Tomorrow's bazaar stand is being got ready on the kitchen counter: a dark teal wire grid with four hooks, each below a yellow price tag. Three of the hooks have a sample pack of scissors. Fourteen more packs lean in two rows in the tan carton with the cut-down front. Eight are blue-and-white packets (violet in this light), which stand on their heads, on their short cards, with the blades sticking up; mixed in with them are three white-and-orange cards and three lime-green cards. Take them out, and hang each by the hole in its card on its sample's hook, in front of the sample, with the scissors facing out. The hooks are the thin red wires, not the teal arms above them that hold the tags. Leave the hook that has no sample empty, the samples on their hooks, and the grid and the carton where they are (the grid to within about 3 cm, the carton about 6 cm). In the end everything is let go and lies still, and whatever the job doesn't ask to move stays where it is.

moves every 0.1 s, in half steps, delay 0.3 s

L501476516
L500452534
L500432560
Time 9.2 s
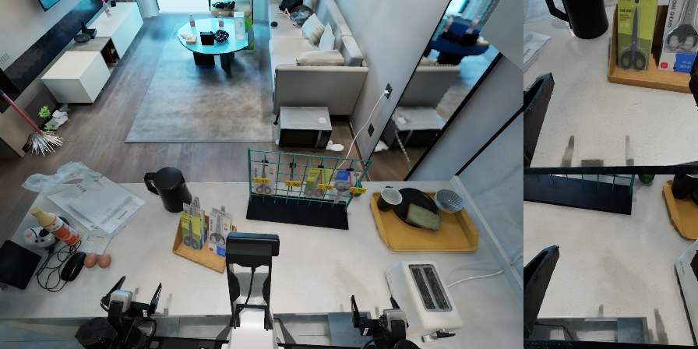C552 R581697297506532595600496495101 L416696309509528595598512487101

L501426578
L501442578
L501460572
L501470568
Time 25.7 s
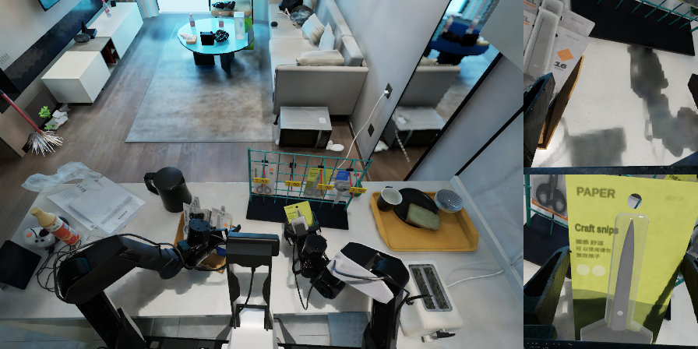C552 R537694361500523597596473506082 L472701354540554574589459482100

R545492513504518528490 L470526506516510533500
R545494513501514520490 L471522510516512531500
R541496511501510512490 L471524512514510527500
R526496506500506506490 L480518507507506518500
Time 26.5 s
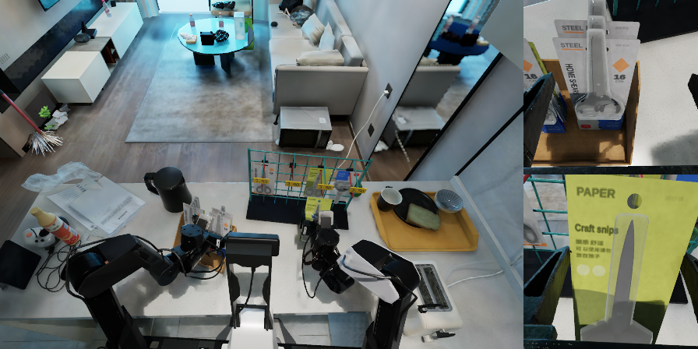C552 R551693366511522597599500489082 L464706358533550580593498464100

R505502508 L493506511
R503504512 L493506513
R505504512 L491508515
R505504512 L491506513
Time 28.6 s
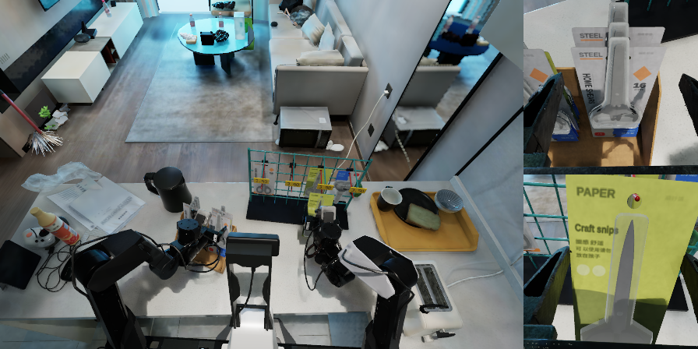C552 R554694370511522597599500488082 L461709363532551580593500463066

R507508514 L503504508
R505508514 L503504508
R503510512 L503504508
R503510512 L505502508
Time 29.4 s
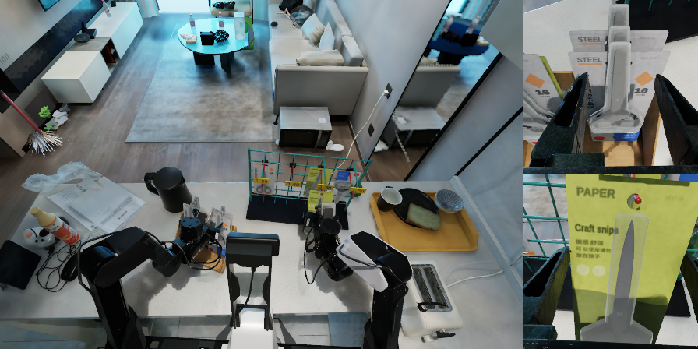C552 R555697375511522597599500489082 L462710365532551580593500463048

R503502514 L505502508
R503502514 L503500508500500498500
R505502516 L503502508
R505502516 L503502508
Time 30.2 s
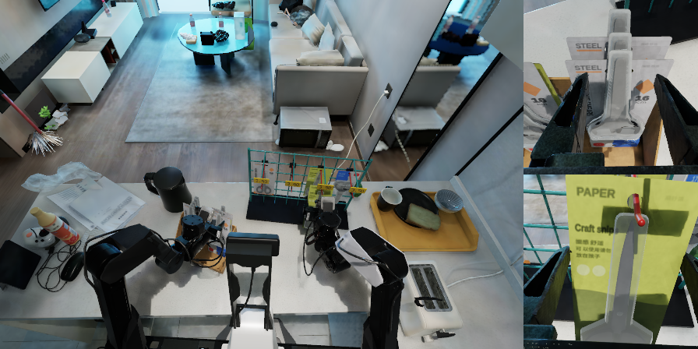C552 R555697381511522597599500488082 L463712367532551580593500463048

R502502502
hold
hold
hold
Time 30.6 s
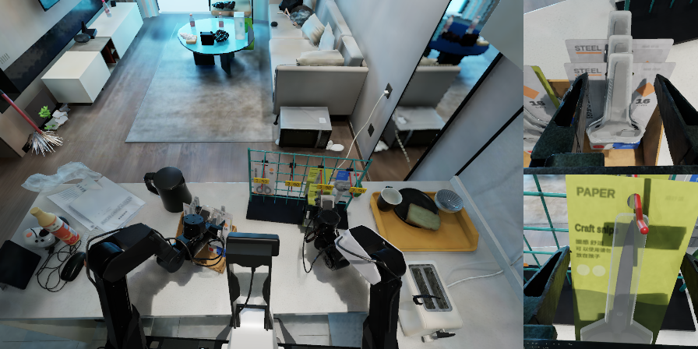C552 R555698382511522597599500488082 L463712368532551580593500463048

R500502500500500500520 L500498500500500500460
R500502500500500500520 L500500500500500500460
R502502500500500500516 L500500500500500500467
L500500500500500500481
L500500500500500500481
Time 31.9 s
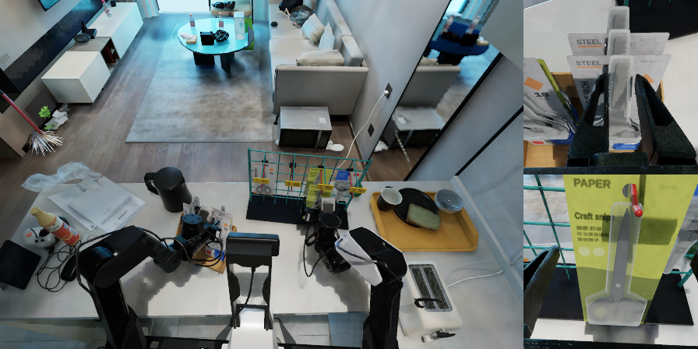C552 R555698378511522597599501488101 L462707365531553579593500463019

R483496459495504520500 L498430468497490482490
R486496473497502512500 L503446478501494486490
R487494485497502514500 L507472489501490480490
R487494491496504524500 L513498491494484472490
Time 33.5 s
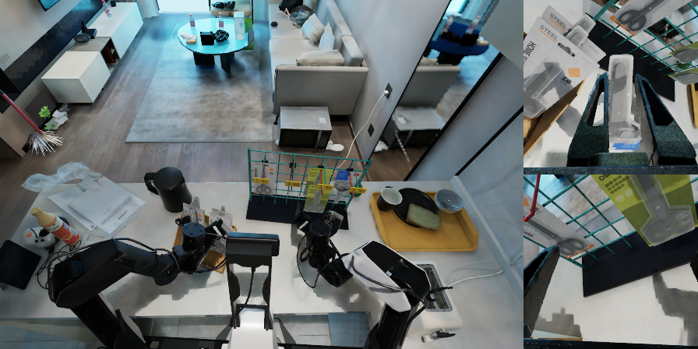C552 R545696364505537593577558472101 L468694356528544586575435509019

R479490491496504526500 L524506502494482468490
R479490491496504526500 L524504504494482468490
R479490491498504526500 L526506506494482468490
R479492491498504526500 L524506506494482468490
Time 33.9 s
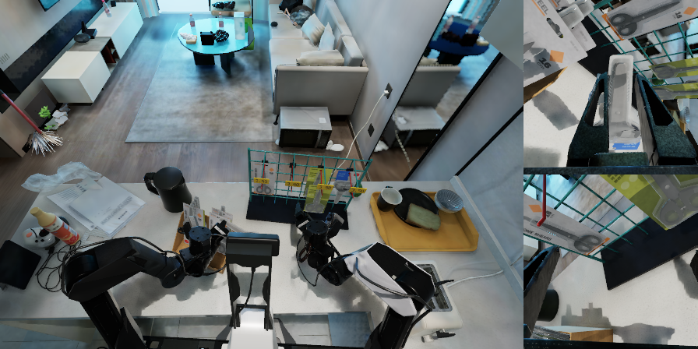C552 R541695363501541591563571467101 L471695356526542587556420522019

R477492492496504526500 L524506506494480470490
R477492492496504526500 L524504506492480470490
R477490492496504526500 L526504506494482468490
R479492491496504524500 L524506506494482468490
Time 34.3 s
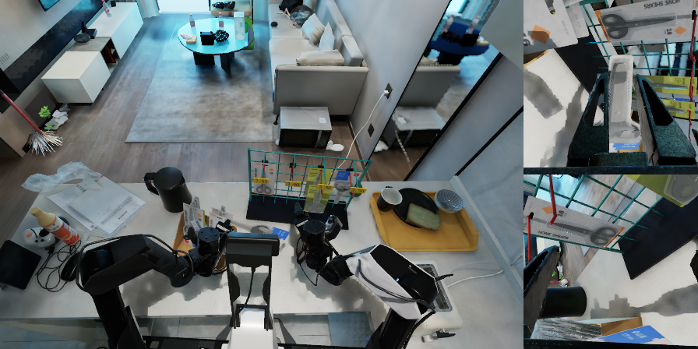C552 R538695361497543590546581463101 L475697357522542588532412534019

R479490491496504526500 L526508506494482468490
R479492491496504526500 L528506506494482470490
R482494493497504522500 L530502506495486478490
R482496495497502518500 L528500504497492486490
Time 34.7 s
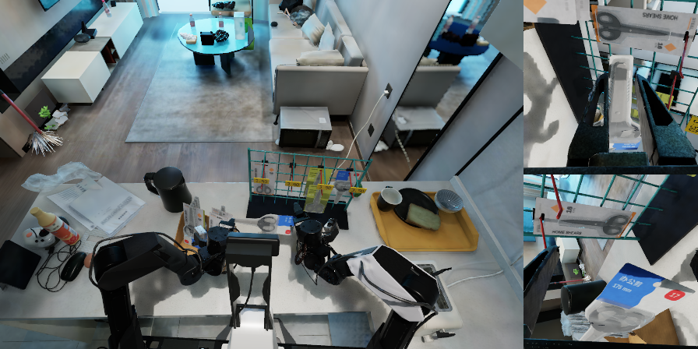C552 R534694360492545589527587459101 L480699359519542589506409542019

R484498497497502514500 L524496502499494488490
R490498499498500506500 L514498499500496494490
R494502502500500504500 L512498499
R496502504500500504500 L514496499
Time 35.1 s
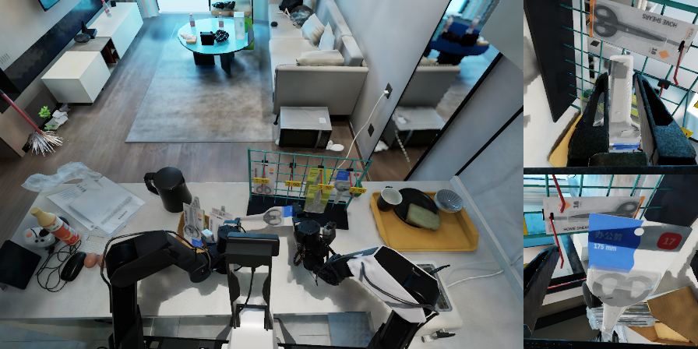C552 R531693359488545588513589456101 L484700360517542589491411544019

R496502504498500504500 L518496499
R498502506 L516496499
R501504508 L516496499
R500504506 L510496499
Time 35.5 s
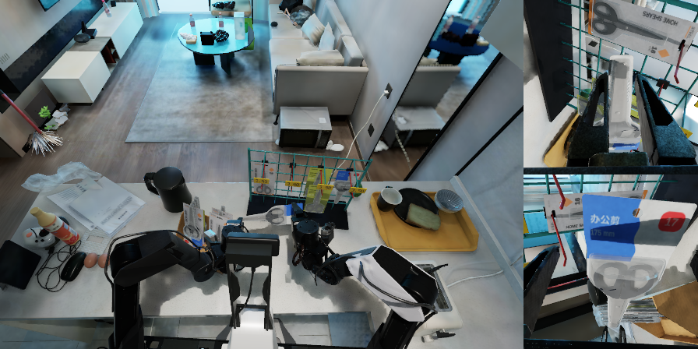C552 R529693359486545588510589456101 L486699360517542589491411544019

L506498498
hold
L502496498
L502496498
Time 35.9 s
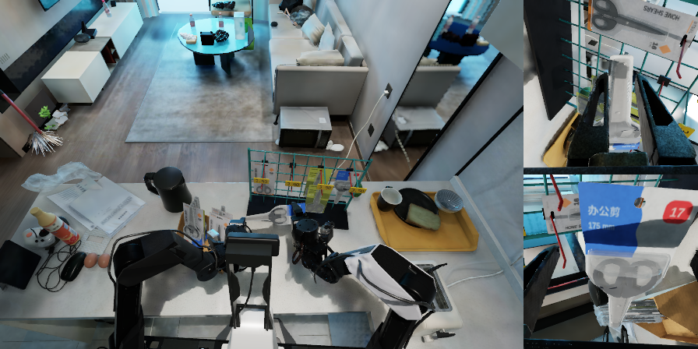C552 R529694360486545588510589456101 L488699360517542589491411544019

L502498498
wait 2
R502508502
R502514504
R503516508
R501516510
R501512510
R501510512
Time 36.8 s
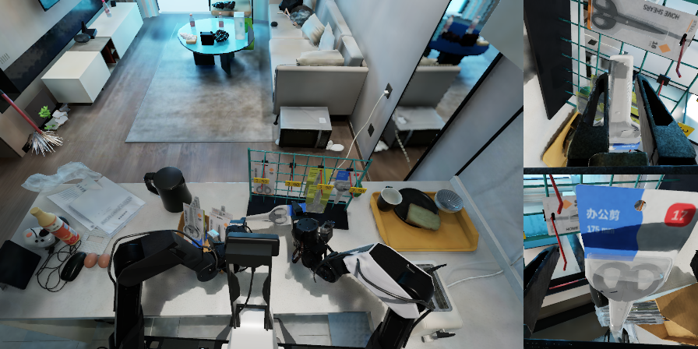C552 R529695362486545588510589456101 L488699360517542589490411544019

R501506512
R499504512
R499504510
R498502506
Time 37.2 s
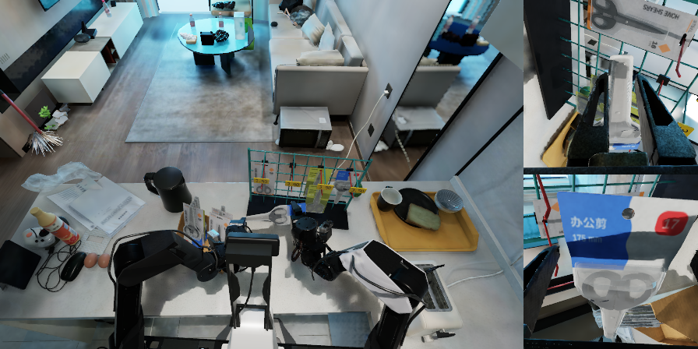C552 R530698363486546588510589455101 L488699360517542589490411544019

hold
hold
hold
R500496502
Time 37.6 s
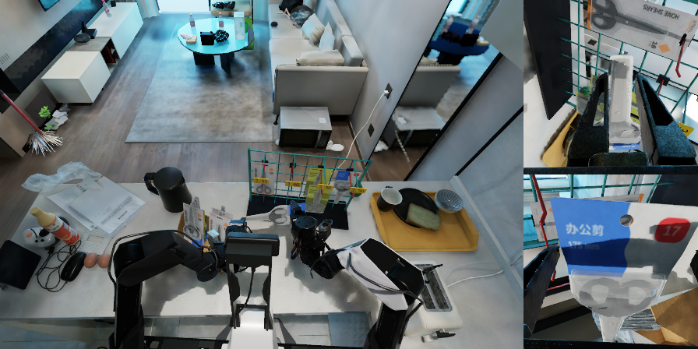C552 R529698365486546588510589455101 L488699360517542589490411544019

hold
hold
R500500500500500500460
R500500500500500500460
R500500500500500500460
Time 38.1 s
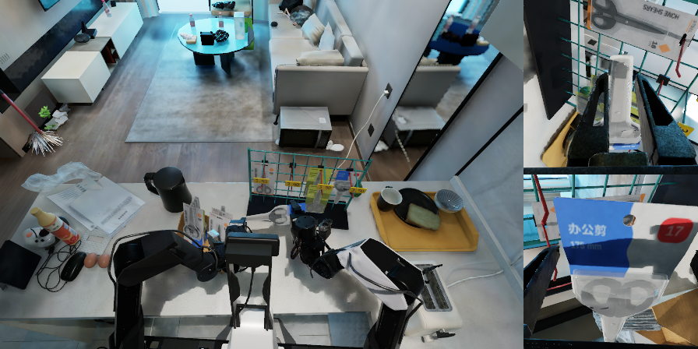C552 R529698365486545588510589456101 L488699360517542589490411544019

R500502500500500500460
R500500500500500500460
R500500500500500500460
hold
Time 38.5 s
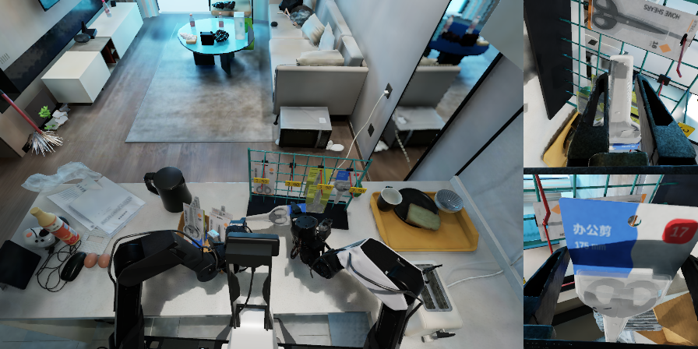C552 R529698365486545588510589456084 L488699360517542589491411544019

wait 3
L500498498500500498529
L498496496500500498529
R510500499501498492490 L481494483500504504523
R520496499503498484490 L466488472501506508505
R530494498505498478490 L454490479503512518500
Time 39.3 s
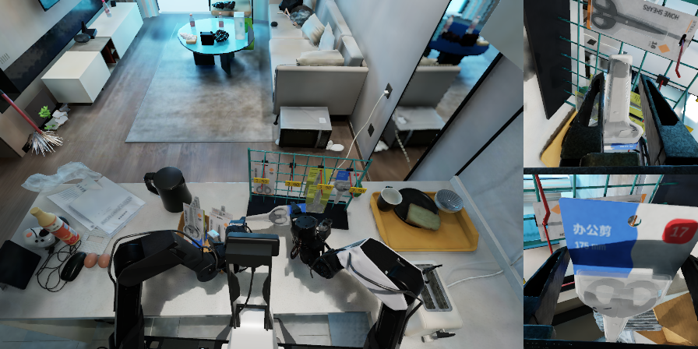C552 R529698365486545588510589456084 L488699360517542589489411544043

R534488500506496472490 L453496489508518528500
R536488502508496469490 L454506499508518532500
R536488502508496471490 L458510503506518532500
R536490500508496471490 L462510507506518532500
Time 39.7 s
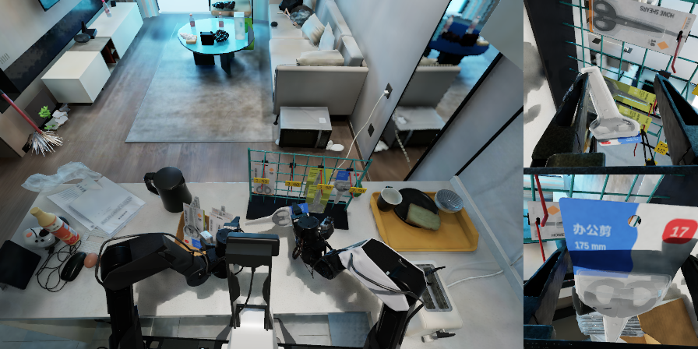C552 R534698365490546589527587458084 L481697356520541589504409541047

R538488499508496471490 L460510507506518532500
R538488501506496472490 L460510507506518532500
R538488501506496472490 L460508507506516532500
R536488502508496471490 L460508507508516532500
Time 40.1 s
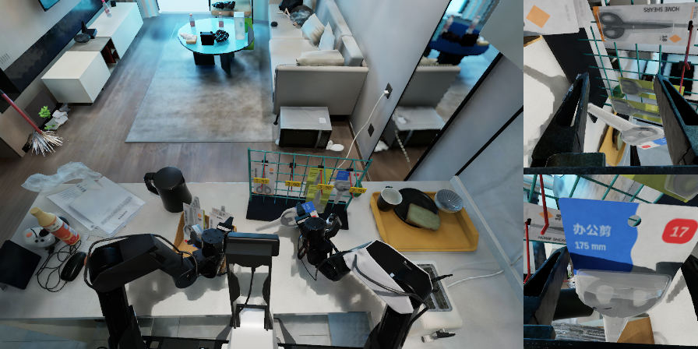C552 R540697365496543590549580464084 L475699357523541588531411533047

R534490500508496469490 L462510507508518532500
R536492500508494469490 L460512507506518532500
R538490499508496471490 L460510507506518532500
R540488499508496471490 L458508507506516534500
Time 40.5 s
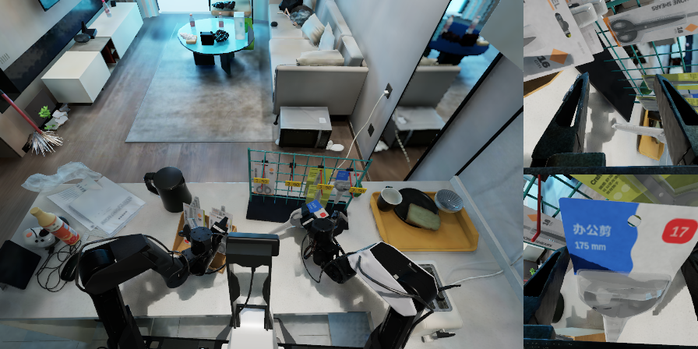C552 R547696365502539592567567470084 L469700359526541587555419522047

R538488499508494471490 L458512505506516534500
R542488499508496471490 L458512505506518532500
R544490499506496470490 L456512505504518532500
R542490499506496470490 L454510507506516532500
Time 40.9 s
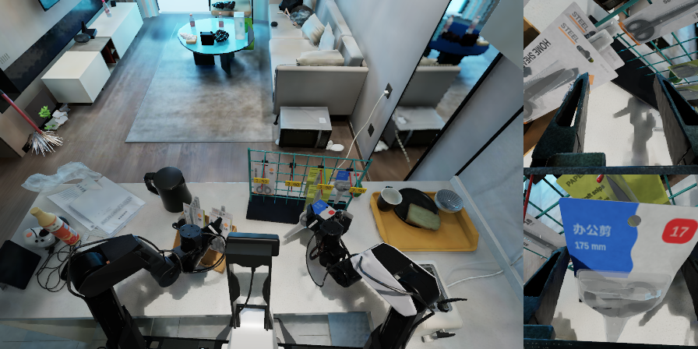C552 R554695365506534594583551476084 L462701360528543586574434508047

R544490501508496471490 L454512507506516532500
R544492501508494471490 L452514507506518532500
R544494499506496470490 L452512507506518532500
R544496499506496470490 L450512507506516532500
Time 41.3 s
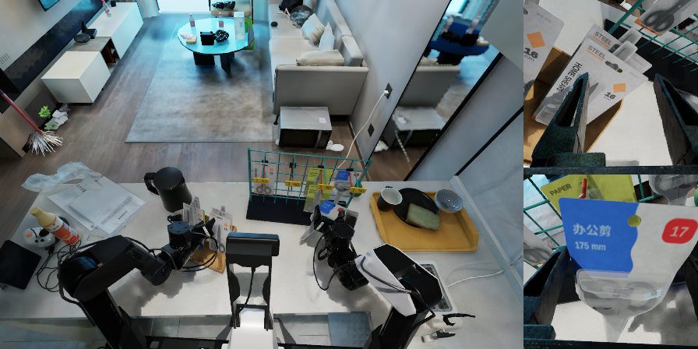C552 R562693366509528596593532482084 L455703362531545584588453493047

R544494501506496472490 L454512507506516532500
R546496501504498476490 L454512507506516532500
R544494503505498480490 L454510507506516532500
R541494507503500488490 L455512511504514530500
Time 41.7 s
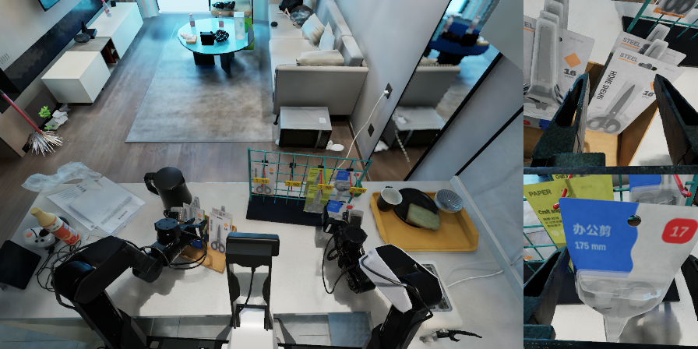C552 R570692366510522597599510487084 L447705364532547582594475477047

R533496510504502494490 L459512515504512524500
R521498509 L471510510501506514500
R513500511 L479510511499502508500
R511498513 L485512513498502506500
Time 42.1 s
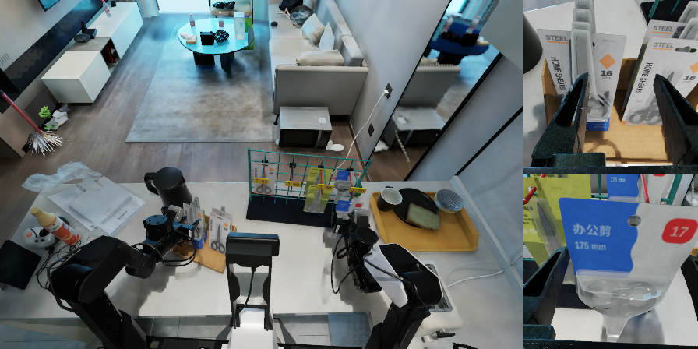C552 R578691367511519597599500489084 L439706366533549581593496465047

R511500513 L485512513
R507498508 L490510505
R503498508 L492508507
R501498510 L493508511
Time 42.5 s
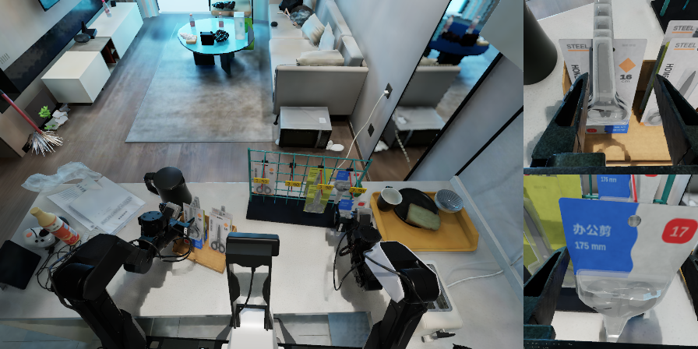C552 R580692369511519597599500488084 L436707368532550581593500464047

R503498512 L493510511
R503498512 L493510509
R503498510 L492510507
R500500506 L494510502
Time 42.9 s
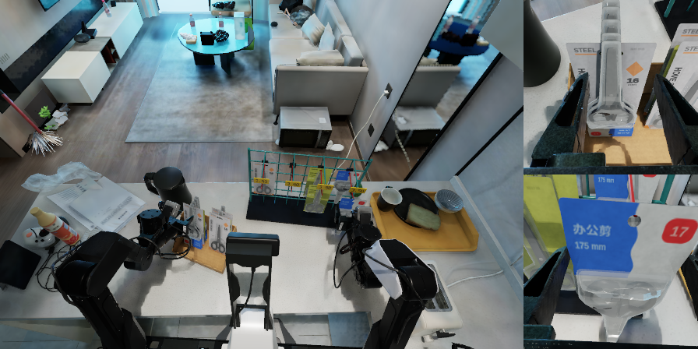C552 R580693370512519597599500488084 L435707370531550581593500464047

L496508500
L498508498
R500496502 L498506498
R500496502 L498506496
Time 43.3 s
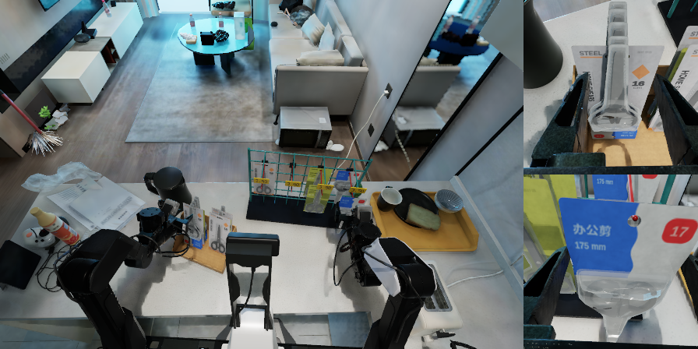C552 R581693371512519598599500488084 L434708372531550581593500464047

L498506496
L498506498
hold
hold
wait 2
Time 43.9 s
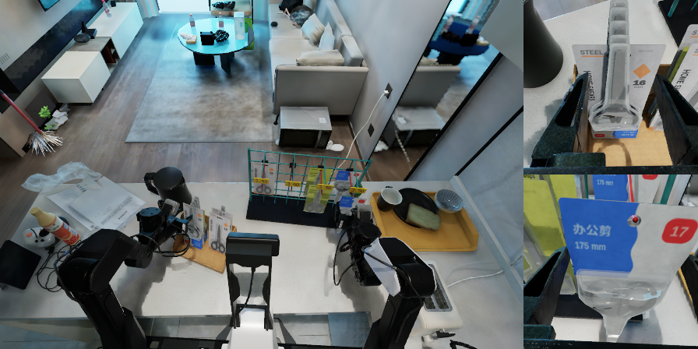C552 R581693371512518598599500488084 L434708372531550580593500464047

R500500502 L502500502
R502502506 L504500504
R505506508 L504502504
R505510510 L504502506
R505510512 L507502508
R503506512 L507502508
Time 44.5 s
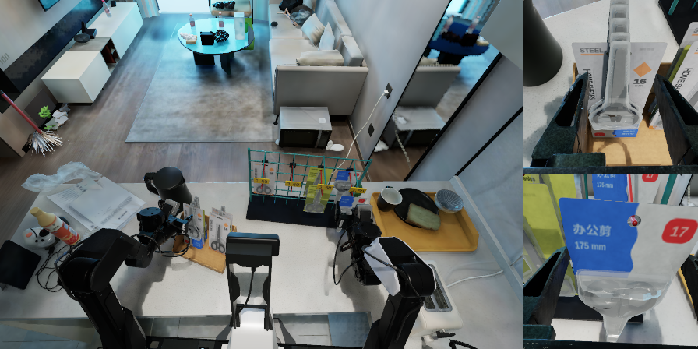C552 R581693372511518598599500488084 L434709372531551580593500464047

R503506512 L505502508
R501506514 L505502508
R501506514 L505500510
R503506514 L505500508
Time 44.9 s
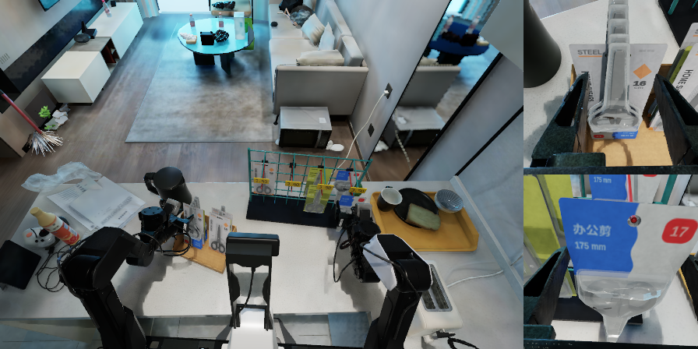C552 R582695375512519598599500488084 L435710373532551580593500463047

R503504514 L505500508
R503502514 L507502508
R501502514 L507502510
R501502516 L507502508
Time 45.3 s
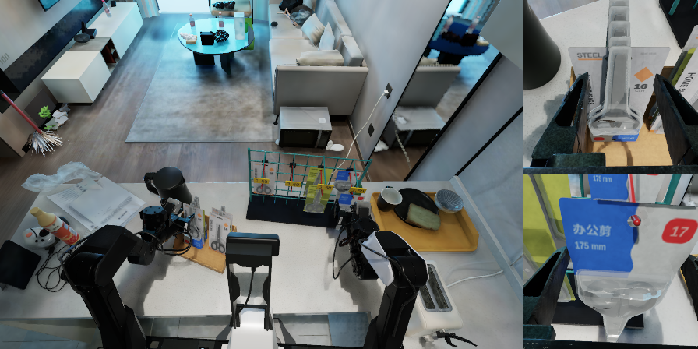C552 R582696377512518598599500488084 L435711374532551580593500463047

R501502516 L505500508
R501502514 L505500508
R501502514 L505500508
R501502514 L505500508
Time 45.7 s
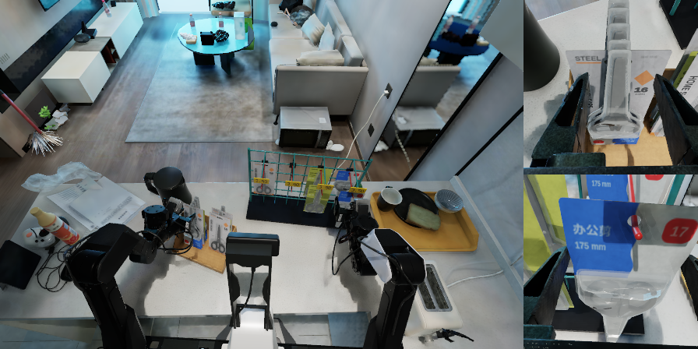C552 R582696380512518598599500488084 L436711375532551580593500463047

R503504514 L505500508
R503506512 L505500508
R500506506 L504500504
L504498502
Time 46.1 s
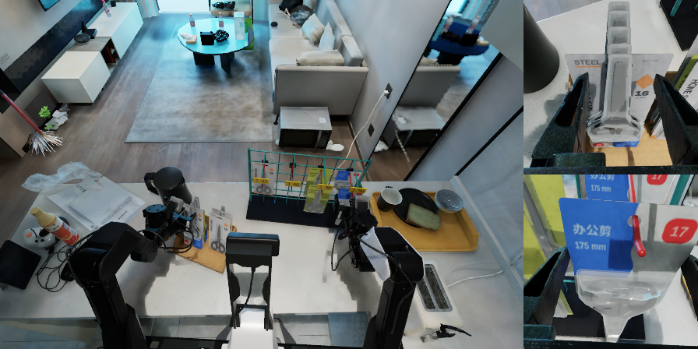C552 R582696383511518598599500488083 L436712376532551580593500463047

L502496502
L502498502
hold
hold
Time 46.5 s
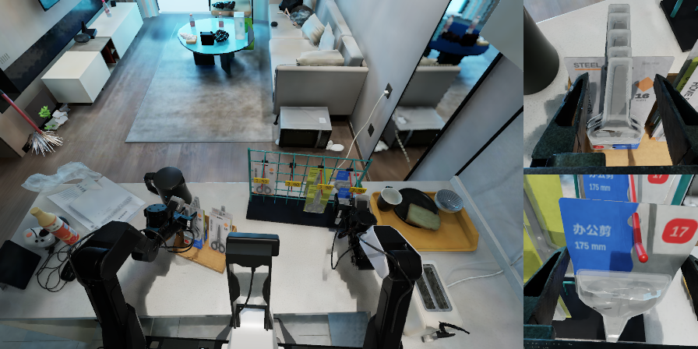C552 R583697383512518598599500488083 L437712377532551580593500463047

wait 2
R500500500498500500518 L500498500502500500460
R500500500498500500518 L500498500502500500460
R500496500500500500515 L500500500500500500467
L500502498500500500482
L500502498500500500482
L500502498500500500482
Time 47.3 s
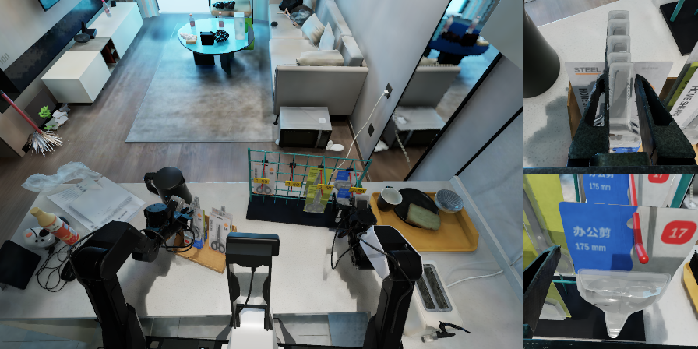C552 R583697384512519598599500488100 L437711377532550581593500463018

hold
R496498472 L495476488
R492494442 L491448479
R482494435501502510500 L488426473502498498490
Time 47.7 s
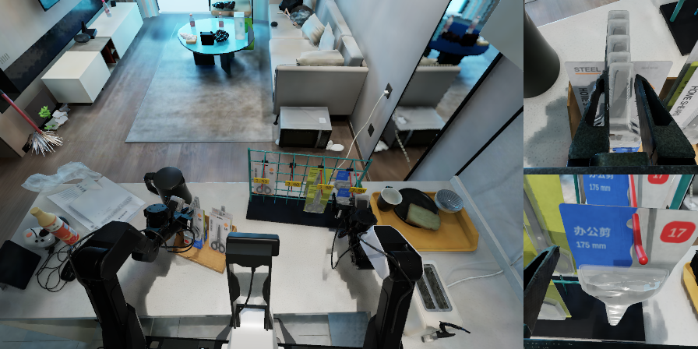C552 R583697383512519598599500488101 L437711377532549581593500463018

R474496444499504518500 L491406481508496495490
R468498448497502520500 L491410479506496496490
R478496465499500512500 L493436488
R473496482499504520500 L507442487501492486490
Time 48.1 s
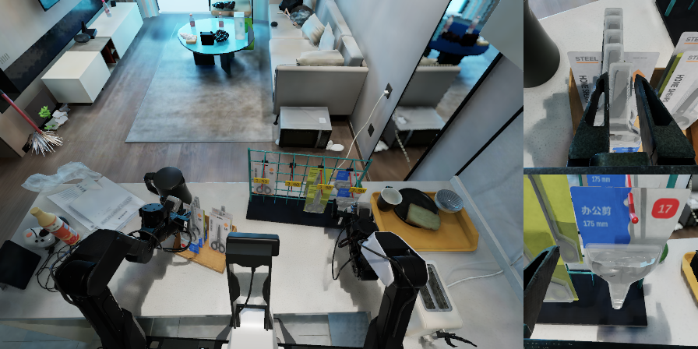C552 R580696373513520597599507486101 L435703371531552579593498464018

R463498488498508532500 L521444483496486472490
R451498487496506536500 L535456484496486468490
R451496489496508536500 L538472491496484468490
R451496489498508536500 L540488493494484468490
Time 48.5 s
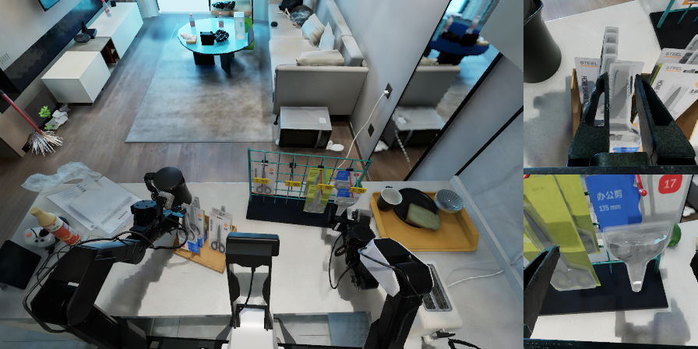C552 R575696368513523596596523482101 L436694368531552579595487471018

R451496489498506536500 L542488495494484468490
R451498489496506536500 L542490493494486468490
R451496489496506536500 L542490493494486466490
R449494489498506536500 L540490493494484466490
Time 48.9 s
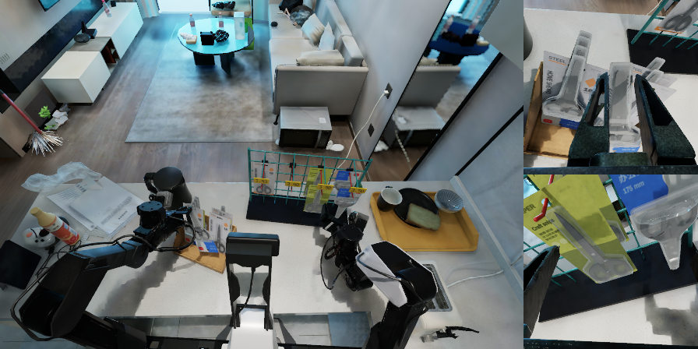C552 R566696366512528595584548475101 L443690366531549581592464486018

R451496489498508536500 L540490495494484468490
R449498487496508534500 L542490497494486468490
R447498488496506534500 L542488497494486466490
R443496488496506536500 L542492499494484466490
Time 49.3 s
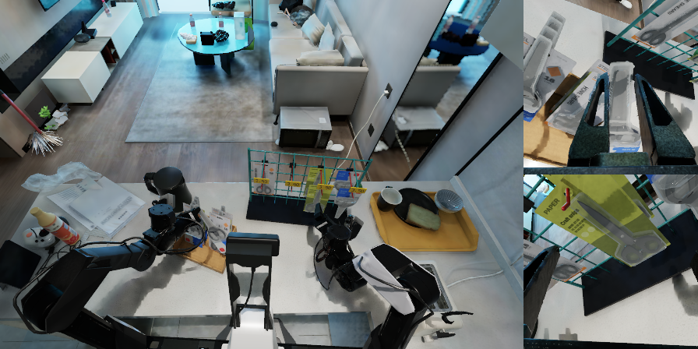C552 R557695364510533594565569468101 L450689365532547583582442501018

R443498488496506536500 L544494501494484466490
R441498488496506534500 L548502503494484466490
R443498486496508534500 L548508505494484466490
R445500488496506532500 L551512507494484466490
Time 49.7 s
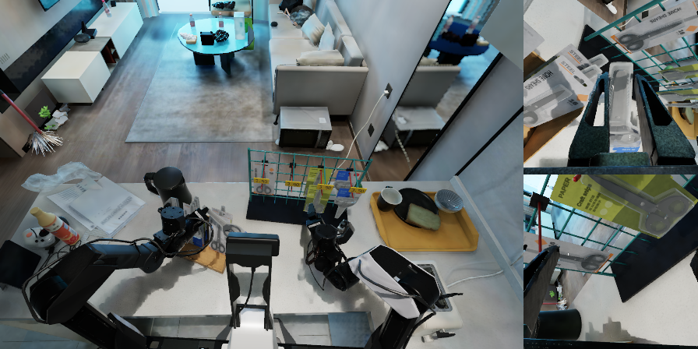C552 R547695361507538592542583463101 L458689364532545583565425515018

R449502487498504528500 L551512507492484466490
R457502489498504524500 L551512507492484466490
R461504491497504522500 L551510509494484466490
R469502492497504518500 L551512509494484466490
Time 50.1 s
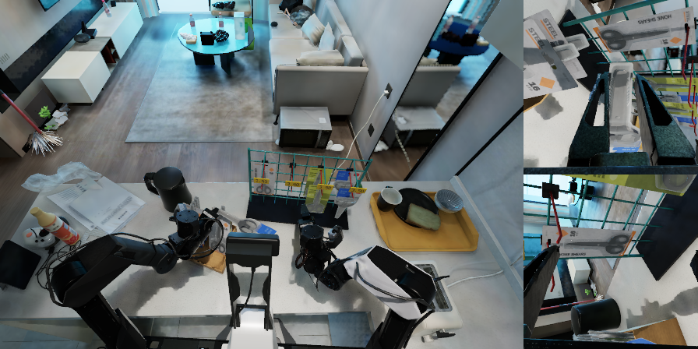C552 R538694359503540592518590460101 L467693365531543585542414528018

R474502494497502512500 L551512509494484466490
R480502495499502510500 L547508507494486470490
R484502497499502508500 L545506507494488474490
R490508507 L540502505497490480490
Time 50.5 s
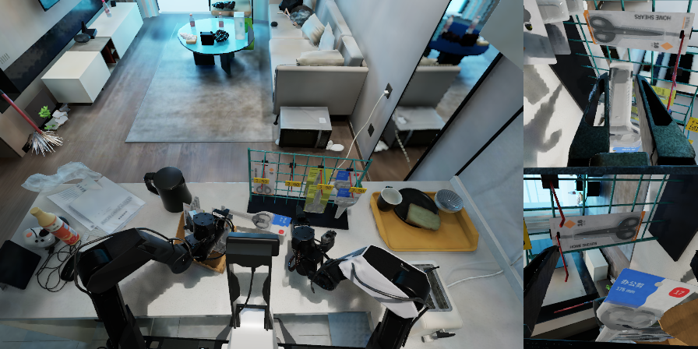C552 R532694358500542591504591458101 L476697366530542586517409538018

R497510516 L538498503499494486490
R499510514 L524494502501498490490
R501510516 L516490503502498494490
R499510518 L512490503
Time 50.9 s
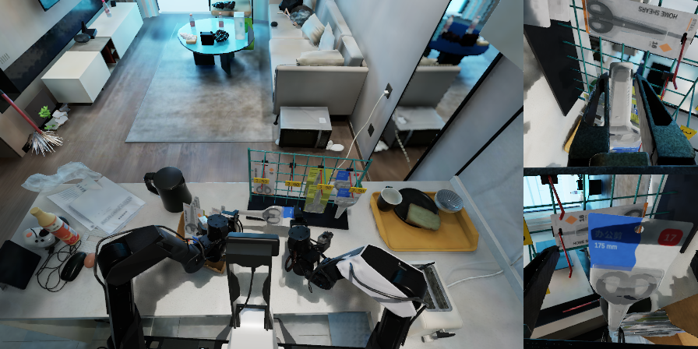C552 R529695358499542591500591458101 L484699366529542586502410543018

R499512518 L516488503
R501508512 L510490503
R501506512 L508492501
R499506514 L508492501
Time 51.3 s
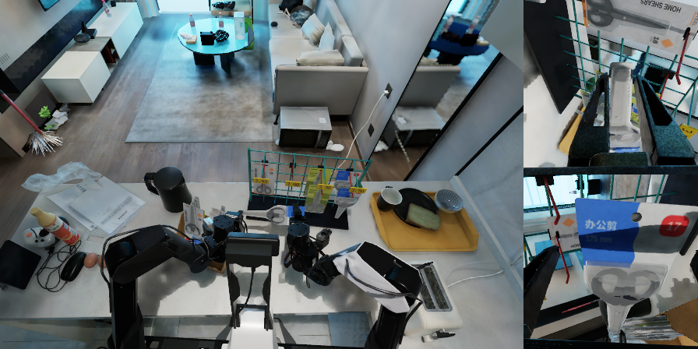C552 R529696361499542591500591458101 L486699367529541586501410543018

R499508514 L508490501
R501508512 L506492502
R501508512 L502490504
R501504508 L502490504
